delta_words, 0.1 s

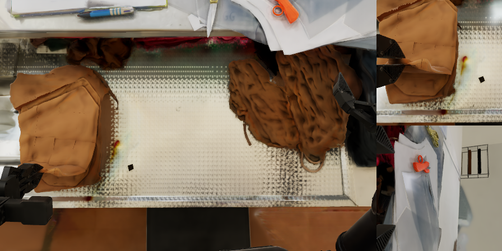R 387 655 264, -25 25 94, 97 1 26, 103. L -378 754 24, 4 92 39, -5 39 -92, 9. Camera 962, 0 98 18, 100 0 0

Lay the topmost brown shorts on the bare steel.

R left 1 up 1 away 1 tipaway 0 L up 56 away 31 tipaway 7 cw 3 close 9
